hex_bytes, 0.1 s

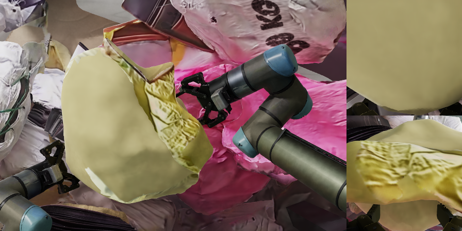R 19 989 94, -76 56 -32, -54 -28 80, 88. L -297 1096 -42, 52 79 34, 38 14 -91, 88. Camera 1240, -1 100 8, 100 1 0

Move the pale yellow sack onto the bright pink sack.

80A7FE7EF8008008000008128017F37E87FD7FB000
